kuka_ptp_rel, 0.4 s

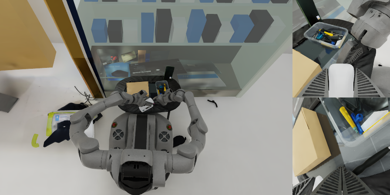R joints -39 -35 -44 -57 132 -55 -38, 619 -80 15, 25 59 -77, -30 -71 -64, 0. L joints 31 41 68 -101 -61 48 -2, 592 -53 69, 40 -57 -72, -82 -57 -1, 63. Camera -157 -29 1326, 53 0 -85, 5 -100 2

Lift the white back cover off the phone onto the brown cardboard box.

R: PTP_REL {A1 0.04, A2 0.01, A3 -0.07, A4 -0.01, A5 -0.14, A6 0.10, A7 -0.12}
L: PTP_REL {A1 -0.38, A2 -0.21, A3 -0.27, A4 -0.33, A5 -0.72, A6 1.21, A7 0.82}
L: GRIP(51.3)
